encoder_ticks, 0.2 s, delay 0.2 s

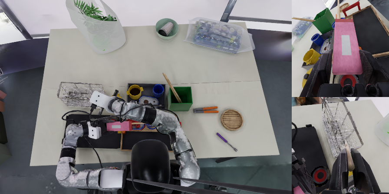R joints -113 -1 50 32 77 62 -16, 324 199 222, 53 59 -60, 84 -44 31, 6. L joints -10 71 -16 11 -46 -46 -71, 225 159 123, 19 -93 -31, -88 -3 -47, 40. Camera -26 20 1103, 37 -1 -93, -3 -100 0
757,2032,2615,2415,2927,2757,1863,6,1936,2861,1869,2178,1525,1529,1235,40

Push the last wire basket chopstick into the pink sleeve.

781,1883,2546,2198,3001,2822,1844,0,1936,2861,1869,2178,1525,1529,1235,0
